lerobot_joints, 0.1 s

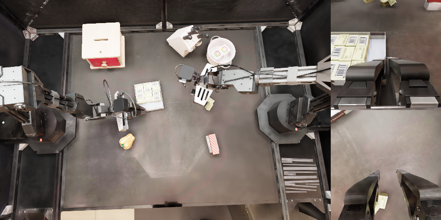R joints -16 1 36 -12 32 14, 128 -113 60, 19 30 -94, 93 -37 7, 27. L joints 10 14 66 4 -53 1, 53 95 27, 10 -90 -43, -99 -11 1, 1. Camera -146 15 917, 22 -1 -98, -4 -100 0
{"right_j1.pos": -15.6, "right_j2.pos": 1.4, "right_j3.pos": 36.1, "right_j4.pos": -12.4, "right_j5.pos": 32.3, "right_j6.pos": 14.0, "right_grip.pos": 45, "left_j1.pos": 9.8, "left_j2.pos": 13.8, "left_j3.pos": 66.0, "left_j4.pos": 4.4, "left_j5.pos": -53.2, "left_j6.pos": 0.6, "left_grip.pos": 1}

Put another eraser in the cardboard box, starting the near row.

{"right_j1.pos": -18.4, "right_j2.pos": -3.7, "right_j3.pos": 43.0, "right_j4.pos": -12.1, "right_j5.pos": 29.7, "right_j6.pos": 17.6, "right_grip.pos": 43, "left_j1.pos": 9.8, "left_j2.pos": 13.8, "left_j3.pos": 66.0, "left_j4.pos": 4.4, "left_j5.pos": -53.2, "left_j6.pos": 0.6, "left_grip.pos": 0}
